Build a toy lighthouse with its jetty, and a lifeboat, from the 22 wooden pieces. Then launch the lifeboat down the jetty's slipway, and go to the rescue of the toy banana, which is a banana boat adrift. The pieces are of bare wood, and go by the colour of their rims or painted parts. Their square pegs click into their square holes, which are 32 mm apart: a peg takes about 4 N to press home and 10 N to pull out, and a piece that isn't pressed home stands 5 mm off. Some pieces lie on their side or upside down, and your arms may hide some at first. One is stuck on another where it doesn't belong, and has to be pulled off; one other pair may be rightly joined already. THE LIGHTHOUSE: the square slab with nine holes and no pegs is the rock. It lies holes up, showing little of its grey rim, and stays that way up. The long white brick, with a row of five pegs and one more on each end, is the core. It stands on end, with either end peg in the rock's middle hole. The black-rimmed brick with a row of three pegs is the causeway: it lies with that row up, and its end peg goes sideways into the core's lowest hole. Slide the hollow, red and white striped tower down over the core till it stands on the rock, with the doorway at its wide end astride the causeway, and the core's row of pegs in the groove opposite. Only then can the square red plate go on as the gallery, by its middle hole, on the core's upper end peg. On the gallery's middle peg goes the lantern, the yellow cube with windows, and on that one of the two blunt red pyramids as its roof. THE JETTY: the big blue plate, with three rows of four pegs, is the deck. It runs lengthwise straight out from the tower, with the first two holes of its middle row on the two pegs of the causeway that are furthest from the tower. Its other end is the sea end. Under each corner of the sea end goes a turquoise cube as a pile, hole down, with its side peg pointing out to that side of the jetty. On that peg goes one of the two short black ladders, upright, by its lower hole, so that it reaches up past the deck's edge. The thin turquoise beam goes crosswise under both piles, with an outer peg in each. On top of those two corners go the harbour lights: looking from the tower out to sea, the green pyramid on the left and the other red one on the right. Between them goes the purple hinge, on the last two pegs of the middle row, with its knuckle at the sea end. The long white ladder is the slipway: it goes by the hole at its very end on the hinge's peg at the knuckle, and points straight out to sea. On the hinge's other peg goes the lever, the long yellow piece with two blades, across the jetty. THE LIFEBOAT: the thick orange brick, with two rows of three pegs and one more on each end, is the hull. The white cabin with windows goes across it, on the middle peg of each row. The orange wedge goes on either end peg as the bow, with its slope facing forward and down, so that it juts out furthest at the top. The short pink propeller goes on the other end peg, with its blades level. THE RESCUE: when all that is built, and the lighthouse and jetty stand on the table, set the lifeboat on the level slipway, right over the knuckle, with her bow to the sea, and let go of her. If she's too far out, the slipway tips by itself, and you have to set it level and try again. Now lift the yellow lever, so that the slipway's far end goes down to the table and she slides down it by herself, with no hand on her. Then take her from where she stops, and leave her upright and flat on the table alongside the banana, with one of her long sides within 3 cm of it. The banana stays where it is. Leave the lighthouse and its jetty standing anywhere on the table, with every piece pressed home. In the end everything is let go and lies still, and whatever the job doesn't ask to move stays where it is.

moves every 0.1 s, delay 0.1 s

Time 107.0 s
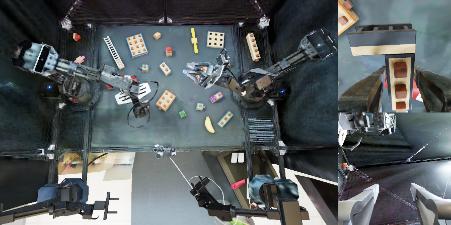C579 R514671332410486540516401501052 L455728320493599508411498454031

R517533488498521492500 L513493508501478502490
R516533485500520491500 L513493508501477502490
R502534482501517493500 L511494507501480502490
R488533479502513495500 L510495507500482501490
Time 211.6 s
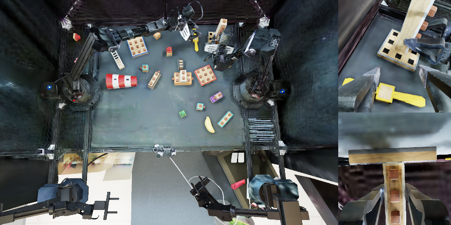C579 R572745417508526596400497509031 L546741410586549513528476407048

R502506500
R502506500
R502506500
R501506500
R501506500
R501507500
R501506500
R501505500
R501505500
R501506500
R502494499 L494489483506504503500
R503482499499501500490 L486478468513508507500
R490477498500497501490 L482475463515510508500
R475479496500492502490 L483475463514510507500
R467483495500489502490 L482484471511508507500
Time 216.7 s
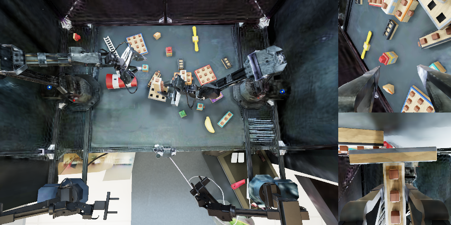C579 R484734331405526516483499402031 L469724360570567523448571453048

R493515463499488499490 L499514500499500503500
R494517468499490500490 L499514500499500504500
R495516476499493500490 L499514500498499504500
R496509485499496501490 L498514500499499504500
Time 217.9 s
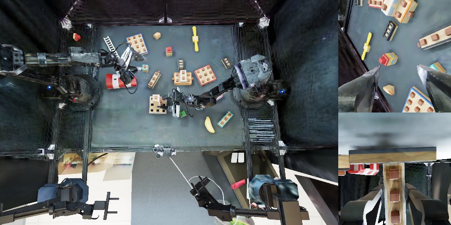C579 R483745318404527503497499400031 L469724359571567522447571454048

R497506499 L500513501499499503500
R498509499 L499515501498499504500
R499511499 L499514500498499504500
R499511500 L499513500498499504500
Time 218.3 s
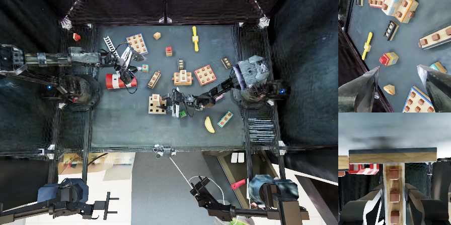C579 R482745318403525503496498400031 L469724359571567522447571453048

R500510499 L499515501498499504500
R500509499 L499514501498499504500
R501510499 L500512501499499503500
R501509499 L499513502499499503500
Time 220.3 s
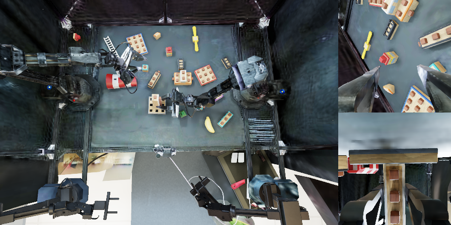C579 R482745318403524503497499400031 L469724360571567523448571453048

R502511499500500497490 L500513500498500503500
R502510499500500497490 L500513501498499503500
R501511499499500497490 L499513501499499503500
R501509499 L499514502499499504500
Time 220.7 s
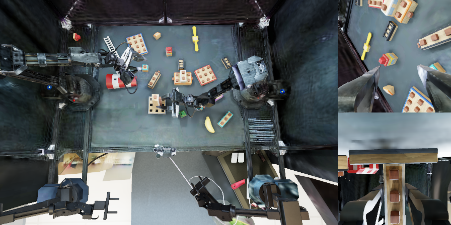C579 R482745318403524503497499400031 L469724359571567522447571453048

R502511499500500497490 L499514502499499504500
R501509499 L499514501498499504500
R502510500 L504519500503503509506
R501510499 L508523499507508513506
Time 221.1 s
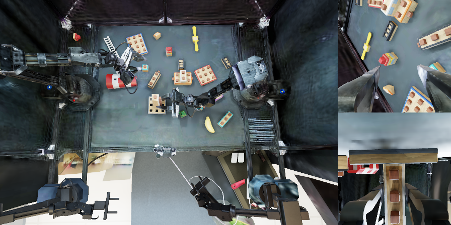C579 R482745318403524503497499400031 L468725360570568522446571454050

R502510498 L511525497509511516500
R502511499500500497490 L511525496509512517500
R502510499 L509524496509512517500
R502510499 L509524497508512517500
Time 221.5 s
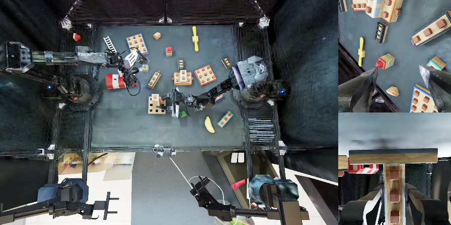C579 R482745318403524503497499400031 L471729360561576522429565472053

R502510499500500497490 L508523496508513516500
R501509499 L507524496508512516500
R502510499 L507523497508513516500
R501508499 L506524497509513517500
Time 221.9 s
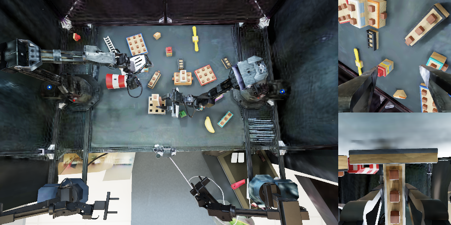C579 R482745318403524503497499400031 L473732360552583521417554491053

R502510499 L506523497508513516500
R501509498 L506522497508513516500
R502510498 L505522497508513516500
R502510499 L505523498508513516500
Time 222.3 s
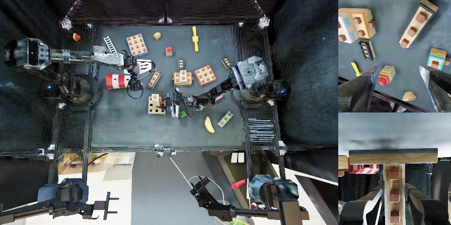C579 R482745318403524503497499400031 L475735360541588522409540510053

R502509499 L504523498508514517500
R502509498 L504522497507514517500
R502509498 L502523498507513517500
R501508499 L501524499507513517500
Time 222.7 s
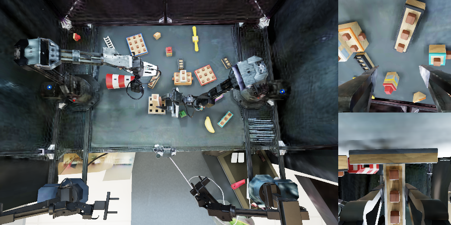C579 R482745318403524503496499400031 L476738360530592524407523528053

R502509498 L502523500507514517500
R502509499 L501522499507514517500
R501509499 L500523501505510513500
R501509500 L500523502503506509500
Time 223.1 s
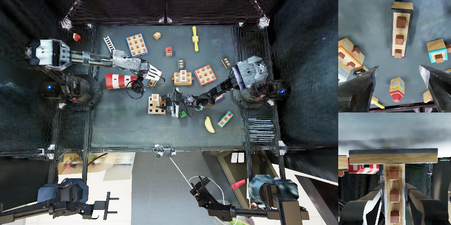C579 R482745318403524503496499400031 L478741360520594527410506544053

R501508499 L499522503502503507500
R502510500499500497490 L499520503502502506500
R502511499500499497490 L500519503502502506500
R502509499 L500519503501503506500
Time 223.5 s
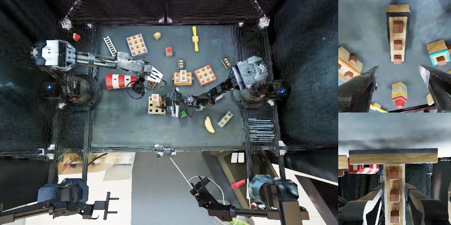C579 R481745318403524503497499400031 L479744361517595528412502547053

R502509500 L499519504501503506500
R502510499500500497490 L498516503501501505500
R502509499 L498514503501500504500
R502509498 L497512503501500503500
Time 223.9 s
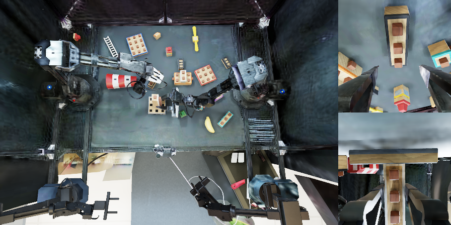C579 R481745318403524503497499400031 L479746361515595528413499549053

R502510498500499497490 L498512502500500503500
R502509498 L497513503500500504500
R502509499 L497512502500500504500
R502510499 L497511503500499503500
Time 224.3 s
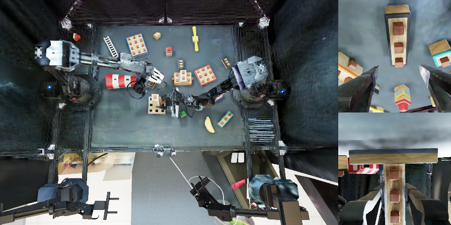C579 R481745318403524503497499400031 L479746361516595528413499550053

R502510499 L497511503500499503500
R502509500 L497511503501499503500
R502509498 L497511502500499503500
R502509499 L496511502500499504500
R502510499 L496511502500500504500
R502509499 L496511502500500504500
R502509500 L497511503500499503500
R502510500 L497511503500499503500
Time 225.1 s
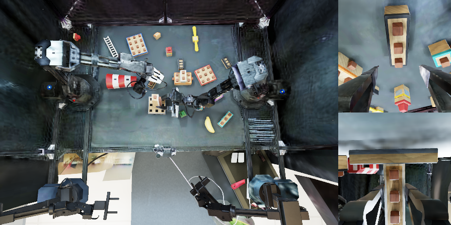C579 R481745318403524503497499400031 L480746361516595528413500550053

R502509500 L497511503500499503500
R502509499 L496512503500499503500
R502509498 L497510504501499503500
R502510500 L496511502501499504500
R502509499 L496511502500499504500
R503510500500500497490 L496511502500500503500
R502509500 L496512501500500503500
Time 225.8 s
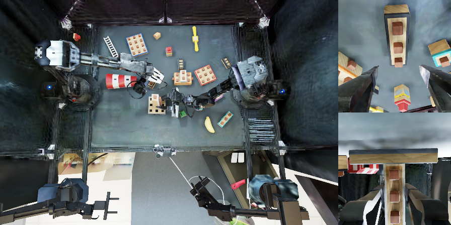C579 R481745318403524503497499400031 L480746361516595528413499550053

R502508499 L496512502500500504500
R502508499 L496511502500499504500
R502509498 L496511503500499504500
R502510500 L496511503500499503500
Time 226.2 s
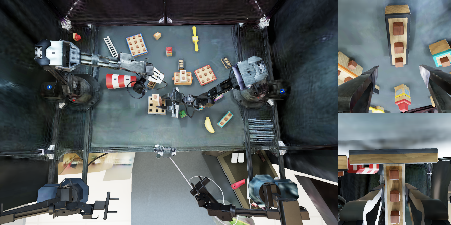C579 R481745318403524503497499400031 L479746361516595528413499550053

R502510500499500497490 L496512502501500504500
R502509499 L497511503501500503500
R502509500 L496512503500500504500
R502509499 L497511502500500503500
R502510498 L496511503500499503500
R502509500 L496511503500499504500
R503510499 L496511503501499504500
R502509499 L496512503500499504500
R502509499 L496512502500499504500
R502510500500500497490 L497511502500499503500
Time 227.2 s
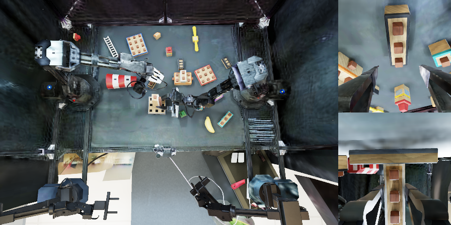C579 R481745318403524503497499400031 L480746361516595528413499550053

R503510500500500497490 L497510503500499503500
R502510499 L496512503500499503500
R502510498 L497511503500499503500
R502510500 L496512502500500504500
R502509498 L496512503500499504500
R502510499 L496511503500499504500
R502509499 L496511502500499503500
R502509498 L496512503501499503500
R502509499 L496523507501498504500
R502509499 L496532508500497505500
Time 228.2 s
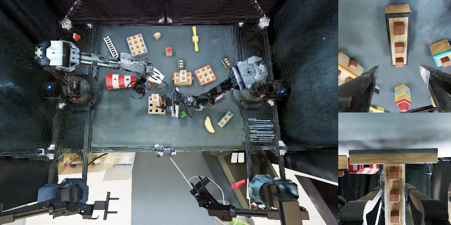C579 R481745318403524503497499400031 L480747361516594529413500550053

R502510499 L494538509500497506500
R502509499 L492533511500497506500
R502510498 L491530509501497505500
R503510498 L490529508500498505500
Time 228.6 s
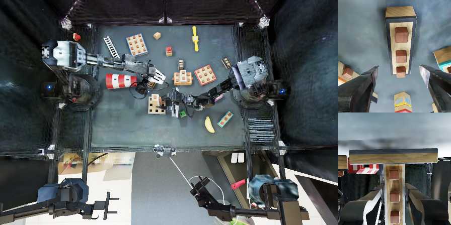C579 R481745318403524503497499400031 L481754363514595529412499548053

R502510499 L491527507500498505500
R502510499 L492525506500499505500
R502510500499500497490 L491523506500499505500
R502509500 L491521507500498504500
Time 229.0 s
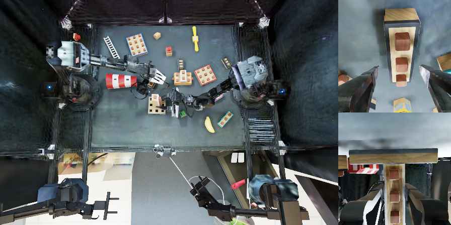C579 R481745318403524503497499400031 L481758364514595529412499548053

R502511499500499497490 L490522507500498504500
R502509499 L491523506500498505500
R502510499 L491521505500499505500
R502509500 L490518505500499505500
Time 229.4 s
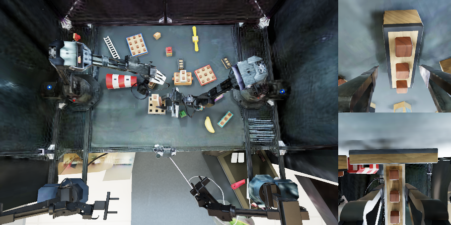C579 R481745318403524503497499400031 L481760364514595528412499548053

R502508498 L491515505500499504500
R502510499 L490514505500499504466
R502508500 L490514505501499505466
R502509499 L490515504500498505479
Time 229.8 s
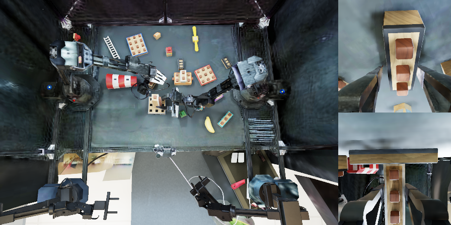C579 R481745318403524503497499400031 L481760365515595529412499548031

R502511500500500497490 L489515504500498505490
R503509499 L490514504500499505490
R503510500500500497490 L490514504500499505490
R502510499 L490514503500499504490
R502510499 L491514504500498504490
R502509499 L491513503500499504490
R502509498 L489514504500499505490
R503511500500500497490 L490514504500499505490
R502509498 L490514504500499505490
R502510498 L491513503500499504490
R502509499 L490514503500498504490
R502510499499500497490 L490514504500499505490
R503510498500499497490 L490514504500499505490
R502510499 L490514504500499505490
R502509499 L490514504500499505490
R502510499 L490514504500499504490
R502510500 L490514503500499505490
R502509500 L490513503500498504490
R502508498 L490514503500499505490
R503510498 L490514503500499505490
R503511499500500497490 L490514503500499505490
R503509498 L491514504500499504490
R502510499 L491514504500499504490
R503511499500500497490 L490514504500499505490
R502510498 L490514504500498505490
R502509498 L490513503500499505490
R502510499499499497490 L490513504500499504490
R502509499 L490514503500499505490
R502509498 L491514504500499504490
R503510500 L490514504500499505490
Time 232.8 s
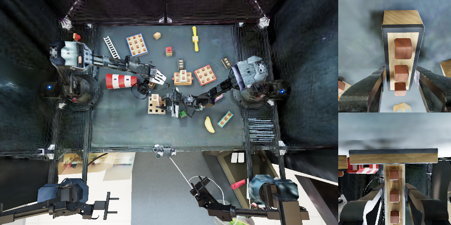C579 R481745318403524503497499400031 L481760365514595529412499548031

R502509499 L490515504500499505490
R503510500 L489514503500499505490
R502509499 L491514504500499504490
R502509500 L490514504500499505490
R502510500 L490514504500498505490
R502508500 L490514504500499504490
R502508499 L490514504501499505490
R503510499 L490514503500499505490
R503510499 L490514504500499505490
R502510500 L491514503500499504490
R502510500 L493500503500499504490
R503510499 L495485503500500503490
R503510499 L498465497500503502490
R503510499 L502451492500506501490
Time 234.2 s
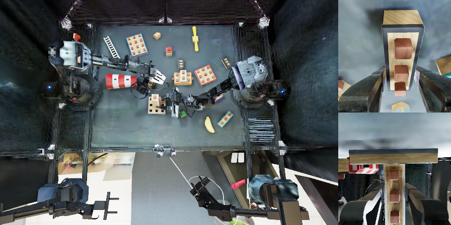C579 R481745318403524503497499400031 L481755365513595528413498549031

R502510500 L501445486500509501490
R503510499 L499444481500511502490
R503510500500500497490 L495446477499513502490
R502509499 L491447475499515501490
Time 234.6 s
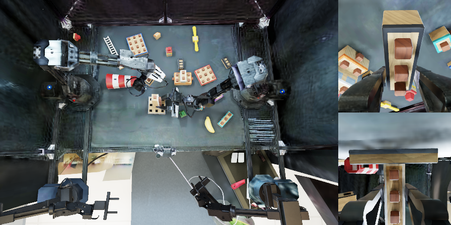C579 R481745318403524503497499400031 L482735359516595526420498559031

R503510499 L487461472499517502490
R503510499 L484474469499520503490
R502510500 L485488468499521503490
R503510500 L485497469499521502490
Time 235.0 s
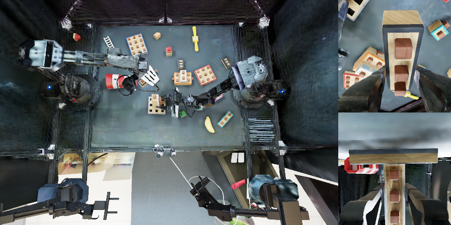C579 R481745318403524503497499400031 L480721349522595520436499577031

R503510499 L483506471500520503490
R503510499499500497490 L483510471500520503490
R503510499 L482514471500520503490
R502509499 L482517471501521503490
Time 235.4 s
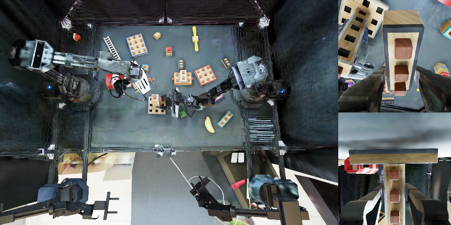C579 R481745318403524503497499400031 L477720338527595513457500590031

R503510499 L482527473501521503490
R503509499 L484535474501521502490
R504511499500500497490 L488530484501513503490
R503510499 L490535488501509503490
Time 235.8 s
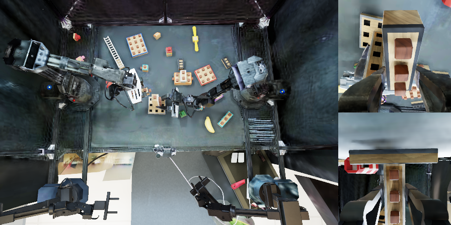C579 R481745318403524503497499400031 L474726328530595506480500598031

R502509498 L490542491501508504490
R502509499 L489550490502509504490
R502509498 L491542493502507505490
R502509498 L489544494502507505490
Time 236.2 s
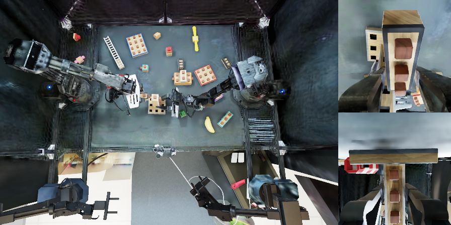C579 R481745318403524503497499400031 L473736324532595503489500599031

R502509499 L486549495502508505490
R502509499 L485551496502507505490
R503510498499500497490 L487539497502505505490
R502509498 L490536498502504505490
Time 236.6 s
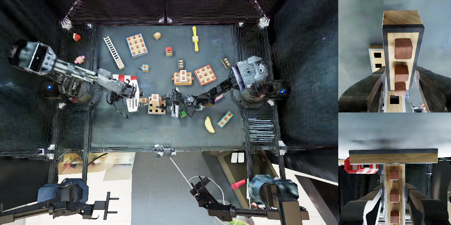C579 R481745318403524503497499400031 L472746322532595501496500600031

R503509500 L492536498502504505490
R503511498500499497490 L493536499502504505490
R503510499 L492531499501504505490
R502509499 L496524501501502505490
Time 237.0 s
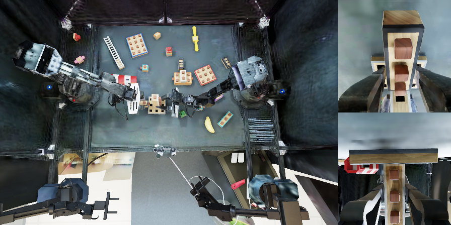C579 R481745318403524503497499400031 L472753320532595500501500600031

R503510500 L498519502501501505490
R502509499 L500516503502500505490
R503510499 L504512503502499504490
R503509499 L505510504501499503490
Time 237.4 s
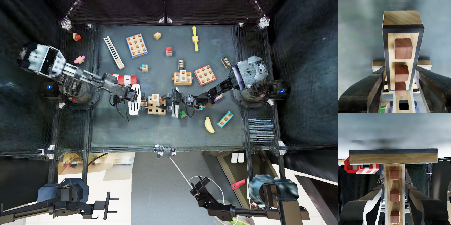C579 R481745318403524503497499400031 L474754319531595499502500600031

R502509500 L505510505501499503490
R503510500 L502511506501499503490
R502509498 L500512505502499504490
R502508499 L498512505502499504490
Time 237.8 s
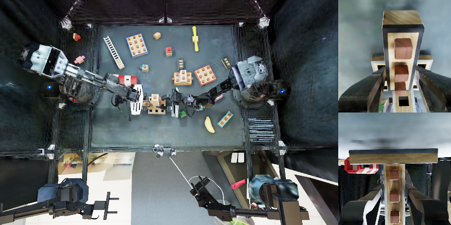C579 R481745318403524503497499400031 L476754319532595499502500600031

R502508500 L497512504502500504490
R502509499 L497512504501499504490
R503509499 L497512504501499503490
R502509499 L496512504501499504490
R503510500 L496513505501499504490
R502509500 L496512504501499504490
R503509499 L496512504501499504490
R503509499 L496512505501499504490
R502508499 L496512505501499504490
R503510499 L496512505502499504490
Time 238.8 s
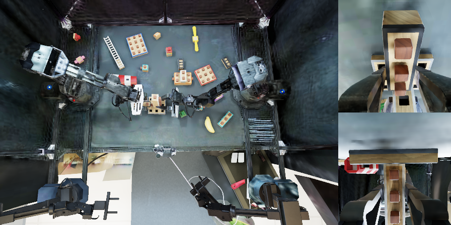C579 R481745318403524503497499400031 L476754319532595499501500600031

R502509499 L495512505502499504490
R502509499 L496512505502499504490
R503510499 L496512504501499504490
R502509499 L495513504501499504490
R503510500 L496512504501499504490
R502509500 L497511505501499503490
R503509499 L496512505501499504490
R502509499 L495513505501499504490
R503509499 L495513505502499504490
R503510500 L495512504502500504490
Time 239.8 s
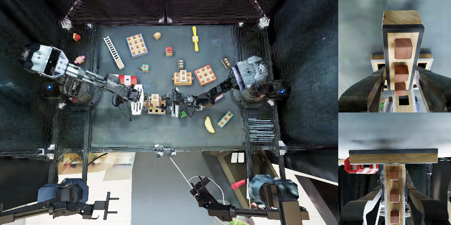C579 R481745318403524503497499400031 L476754319532595499501500600031

R503510499 L494514507502499505490
R503510499500500497490 L493515509502497505490
R502510499 L493517510502497506490
R503509499 L492517510502497506490
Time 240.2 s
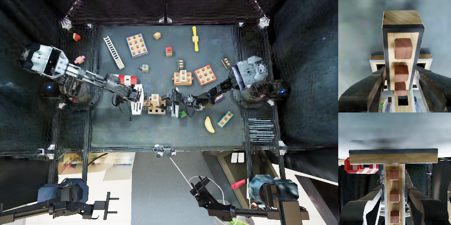C579 R481745318403524503497499400031 L476754320531595500501500600031

R502508499 L495515508501498505490
R502509499 L498512505501499504490
R503509499 L498513505501499504490
R502509499 L497513505501499504490
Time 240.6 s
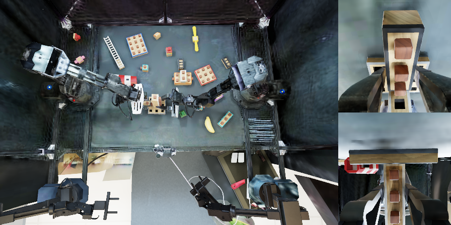C579 R481745318403524503497499400031 L476755321530595500500500600031

R503509499 L497512504501500504490
R503509500 L497511505501500504490
R503510500500500497490 L496512505501499504490
R503510499 L497512505501499504490
